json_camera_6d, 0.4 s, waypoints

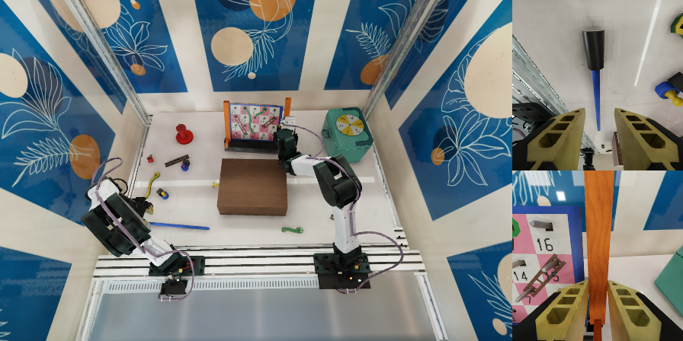R 128 -192 1065, 8 -74 67, 100 7 -5, 22. L -417 185 946, 26 50 82, 9 -86 49, 37. Camera 973, -1 -50 -87
{"right": {"position": [0.128, -0.192, 1.065], "rotation": [0.009, -0.671, -0.742, 0.997, 0.065, -0.047], "gripper": 0.022}, "left": {"position": [-0.417, 0.185, 0.946], "rotation": [-0.961, 0.051, 0.273, 0.095, -0.864, 0.495], "gripper": 0.037}}

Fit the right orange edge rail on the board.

{"right": {"position": [0.127, -0.191, 1.068], "rotation": [0.003, -0.679, -0.734, 0.997, 0.056, -0.047], "gripper": 0.000}, "left": {"position": [-0.417, 0.185, 0.946], "rotation": [-0.961, 0.051, 0.273, 0.095, -0.864, 0.495], "gripper": 0.038}}
